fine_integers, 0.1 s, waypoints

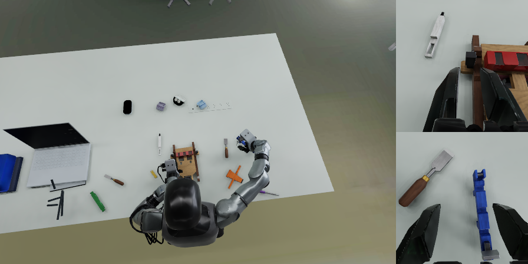R 346 -307 72, 41 31 -86, 57 -82 -2, 59. L 282 88 61, 87 7 -49, 8 -100 1, 22. Camera 24 -35 1083, 38 -3 -93, -7 -100 0
34571,-30728,7178,-27388,-8549,-7436,5871,28235,8834,6147,-26833,-1133,-15656,2232

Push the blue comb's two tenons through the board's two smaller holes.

34860,-32225,6645,-27954,-7671,-7565,5976,28329,8888,6181,-26837,-1200,-15724,2312
